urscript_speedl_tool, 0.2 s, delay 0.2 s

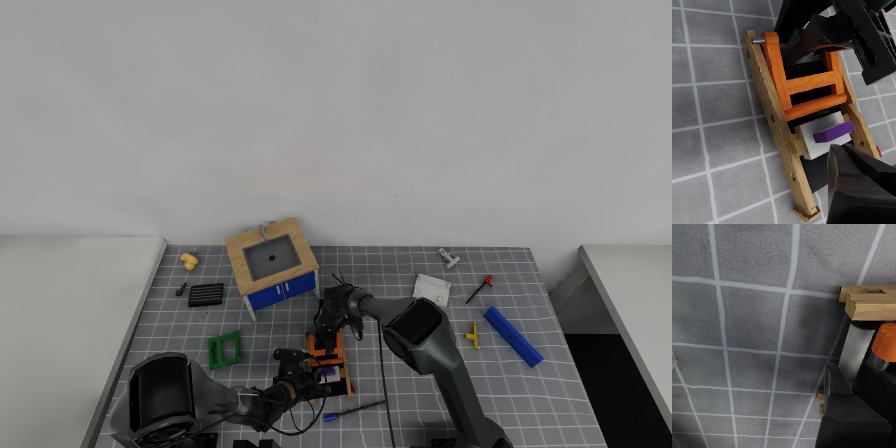R -40 947 368, -25 97 -4, 13 -1 -99, 19. L -44 903 249, 47 76 45, 88 -38 -28, 0. Camera 965, 0 78 63, 100 0 0

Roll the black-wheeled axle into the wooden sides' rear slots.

speedl(in_tool([-0.006, 0.007, -0.037, -0.02, 0.01, 0.00]), a=5) # right
rq_move(206) # right
speedl(in_tool([-0.018, -0.079, -0.052, 0.08, -0.10, 0.25]), a=5) # left
rq_move(255) # left
